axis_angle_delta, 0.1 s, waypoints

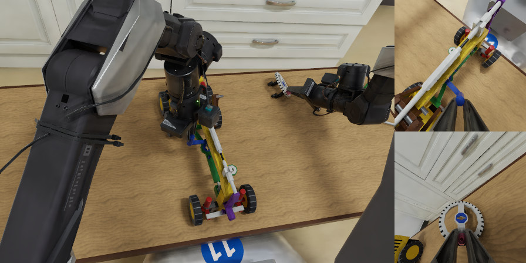R 511 -289 337, 75 44 -50, -4 -71 -70, 13. L 331 60 431, -7 -15 -99, -71 70 -6, 11. Camera -39 181 992, 54 -20 -81, -19 -97 12

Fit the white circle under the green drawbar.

right position: 0.4 2.6 4.8; rotation: -0.18 -0.14 0.97 6.3; gripper: 0.0
left position: 0.0 0.0 0.0; rotation: -0.34 0.81 -0.48 0.5; gripper: 0.0
